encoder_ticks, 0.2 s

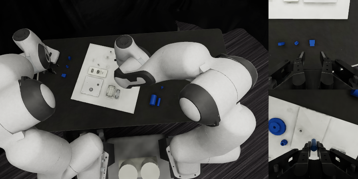R joints -4 15 35 -135 -14 147 88, 432 24 97, 0 2 -100, -100 2 0, 14. L joints 31 11 -11 -133 4 144 80, 490 424 111, -1 0 -100, -95 31 1, 38. Camera 20 7 1091, 30 -2 -95, -9 -100 -1
2000,2215,2451,510,1885,3718,3053,14,2402,2178,1920,535,2094,3686,2956,38

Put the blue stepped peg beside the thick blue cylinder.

1949,2122,2472,419,1964,3727,2961,0,2402,2178,1920,535,2094,3686,2956,38
